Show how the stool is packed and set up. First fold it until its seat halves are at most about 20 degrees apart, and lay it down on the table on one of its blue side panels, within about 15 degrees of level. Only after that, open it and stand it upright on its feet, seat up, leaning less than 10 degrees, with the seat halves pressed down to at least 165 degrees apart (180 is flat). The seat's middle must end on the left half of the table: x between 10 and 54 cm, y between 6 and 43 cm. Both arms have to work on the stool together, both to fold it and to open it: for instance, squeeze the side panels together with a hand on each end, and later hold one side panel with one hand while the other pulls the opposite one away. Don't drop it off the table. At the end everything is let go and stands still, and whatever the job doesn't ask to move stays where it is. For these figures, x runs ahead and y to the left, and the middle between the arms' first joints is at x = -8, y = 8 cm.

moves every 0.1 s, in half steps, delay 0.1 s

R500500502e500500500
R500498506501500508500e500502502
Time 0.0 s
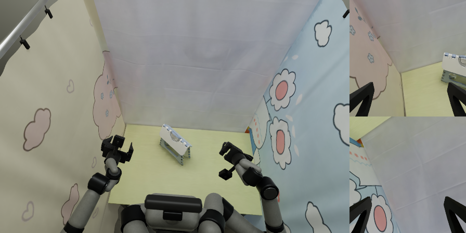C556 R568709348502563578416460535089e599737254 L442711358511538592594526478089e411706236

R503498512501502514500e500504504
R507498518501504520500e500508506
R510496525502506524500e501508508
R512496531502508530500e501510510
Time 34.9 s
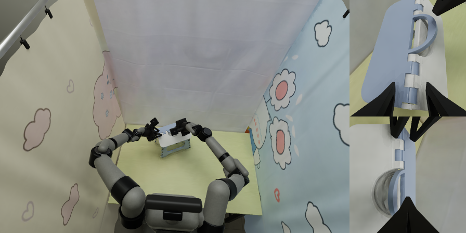C556 R503782416439573531470442576000e581741323 L481791411574561529546486412037e424703333

hold
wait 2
R504518498 L502514500
R506534496 L502528498
R506544494 L502532498
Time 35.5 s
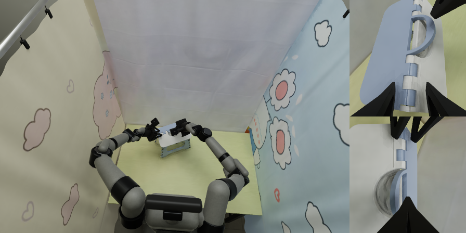C556 R504784415440574531470443577000e581741323 L483791411574561528545486412037e424703333

R499544488 L496532498
R499542486 L495536492
R501548484 L495540490
R501536488 L493532490
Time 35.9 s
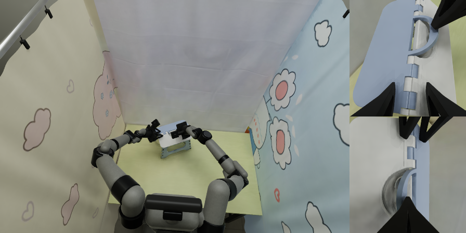C556 R505791414439573531471443577000e580743321 L483795412574560530545488412037e425706334

R499530490 L493530490
R498526494 L491528493
R500530494 L491530493
R498520494 L491526493
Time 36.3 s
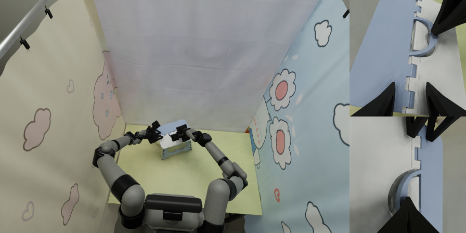C556 R505797412440574530471444577000e580745320 L484798411575560529545487412037e426708335

R498516496 L491522493
R498514498 L490522495
R498516496 L490524495
R498518496 L490524495
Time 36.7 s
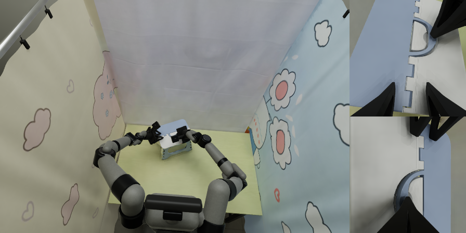C556 R506800412440574530471444578000e579746320 L484800411575560529545487412037e426709335

R498516496 L490524495
R498516496 L489524493
R500516494 L489524491
R500516494 L489524491
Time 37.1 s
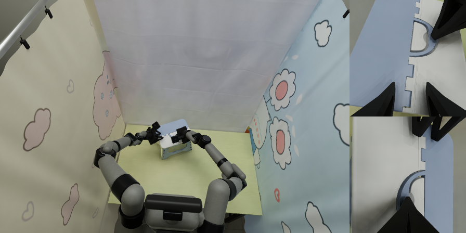C556 R505801412439573531471443577000e579746320 L484800411575560530545488412037e426710335

R500516494 L489524491
R500514494 L491524489
R499514492 L489524489
R500514494 L491524489
R500514494 L491524489
R499514492 L491522489
R512470493 L492492495
R524426494 L492462499
R551404486 L492436505
R573400485 L491418519
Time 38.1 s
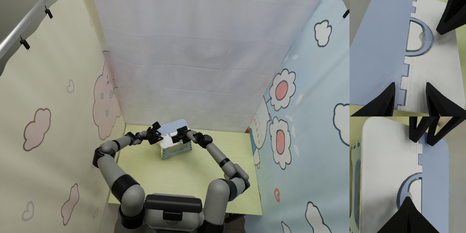C556 R506796409438573529470444577000e582745319 L484799409574561528545486412037e426708335

R559448488 L493448513
R528490496 L496482502
R502504498 L496502496
R498504496 L496504494
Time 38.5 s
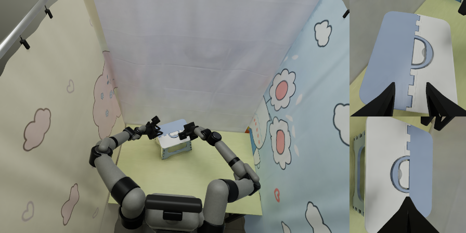C556 R516782409440573532470442576000e591737315 L483787413573561530545488412037e425701333

R498502496 L496502498
R498502496
R498504498
hold
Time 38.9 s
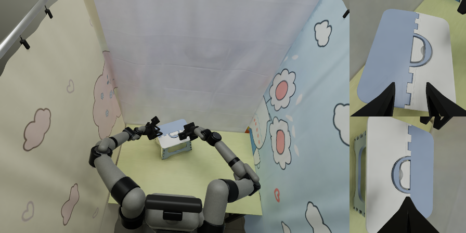C556 R516783408440573531470443576000e591737315 L483788412573561529545487412037e424701333

hold
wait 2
R500500500500500500540
R500500500500500500540
R500500500500500500531
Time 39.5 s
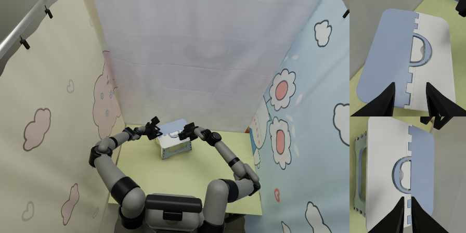C556 R516783408440573531470443576019e591737315 L483788412573561529545487412037e424701333

R500500500500500500511
hold
hold
hold
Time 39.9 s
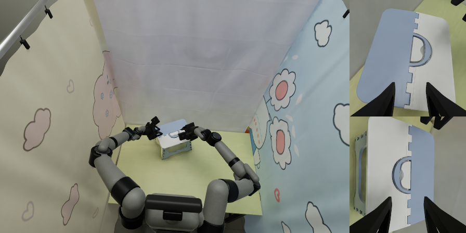C556 R516783408440573531470443576039e591737315 L483788412573561529545487412037e424701333

hold
hold
hold
hold
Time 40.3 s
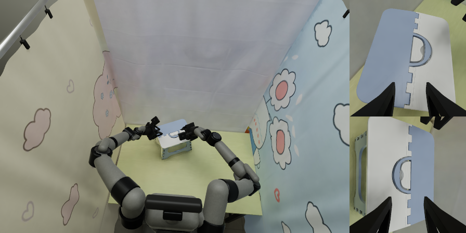C556 R516783408440573531470443576039e591737315 L483788412573561529545487412037e424701333

hold
hold
hold
hold
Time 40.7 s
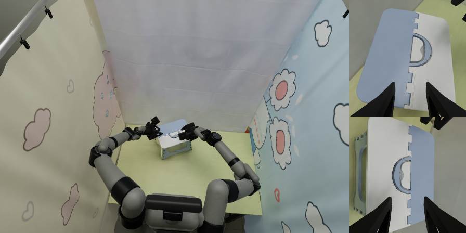C556 R516783408440573531470443576039e591737315 L483788412573561529545487412037e424701333

hold
hold
hold
hold
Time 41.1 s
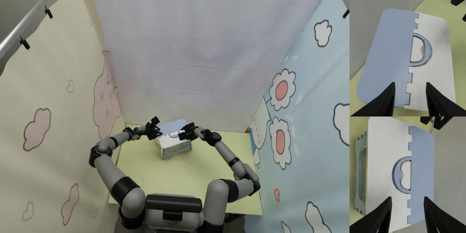C556 R516783408440573531470443576039e591737315 L483788412573561529545487412037e424701333

done
